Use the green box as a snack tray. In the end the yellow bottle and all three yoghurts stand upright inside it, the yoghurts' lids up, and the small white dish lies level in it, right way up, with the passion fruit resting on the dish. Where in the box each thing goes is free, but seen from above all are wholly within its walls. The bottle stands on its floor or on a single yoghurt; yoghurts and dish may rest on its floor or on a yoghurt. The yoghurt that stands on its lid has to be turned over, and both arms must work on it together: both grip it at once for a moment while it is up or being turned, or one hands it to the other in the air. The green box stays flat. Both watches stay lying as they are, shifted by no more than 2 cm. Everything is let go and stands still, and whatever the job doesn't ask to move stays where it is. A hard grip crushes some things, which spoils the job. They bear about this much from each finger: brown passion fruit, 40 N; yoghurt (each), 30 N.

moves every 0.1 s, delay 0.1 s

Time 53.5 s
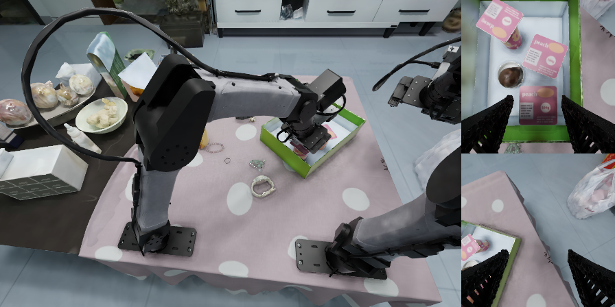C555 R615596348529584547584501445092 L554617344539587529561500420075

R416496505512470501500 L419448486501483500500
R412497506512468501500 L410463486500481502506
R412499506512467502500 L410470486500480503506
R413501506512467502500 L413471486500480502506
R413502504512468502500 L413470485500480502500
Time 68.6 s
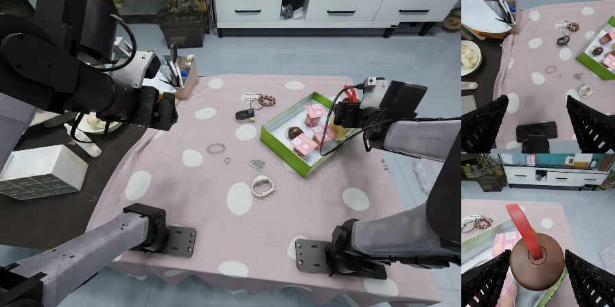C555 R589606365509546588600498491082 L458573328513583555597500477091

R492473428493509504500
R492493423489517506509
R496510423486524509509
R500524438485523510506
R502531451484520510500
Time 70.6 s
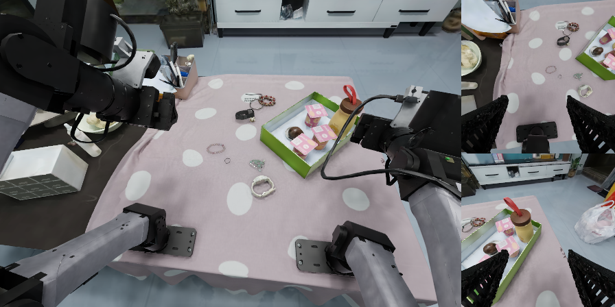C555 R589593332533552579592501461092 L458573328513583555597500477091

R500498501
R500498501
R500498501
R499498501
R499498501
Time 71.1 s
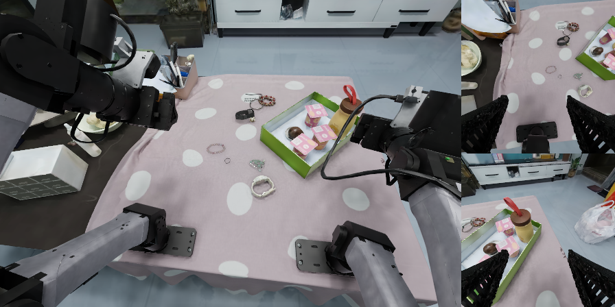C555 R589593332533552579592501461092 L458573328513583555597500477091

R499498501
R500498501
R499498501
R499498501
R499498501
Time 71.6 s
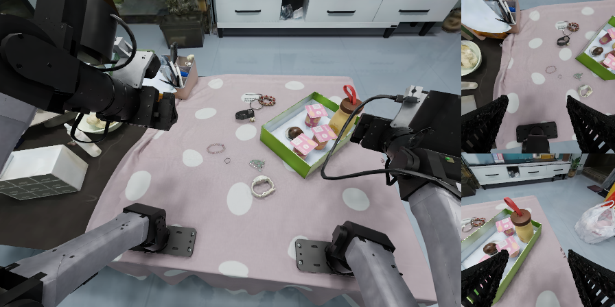C555 R589593332533552579592501461092 L458573328513583555597500477091

done
